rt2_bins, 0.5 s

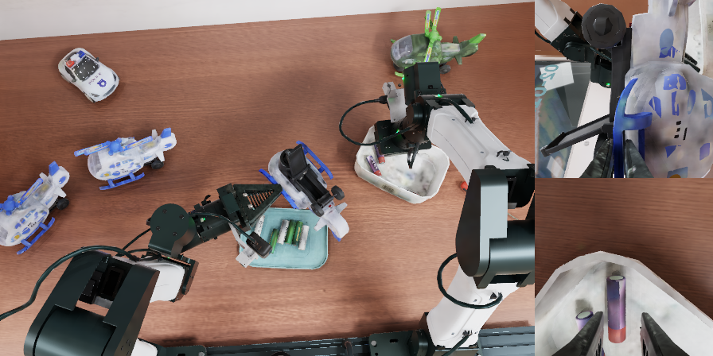R 405 -239 44, 21 11 -97, 10 -99 -9, 22. L 274 8 181, 36 -93 3, 2 -3 -100, 6. Camera 54 33 900, 32 -2 -95, -6 -100 0

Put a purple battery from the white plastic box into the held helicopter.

0 130 130 114 128 128 129 210 128 128 128 128 129 128 255
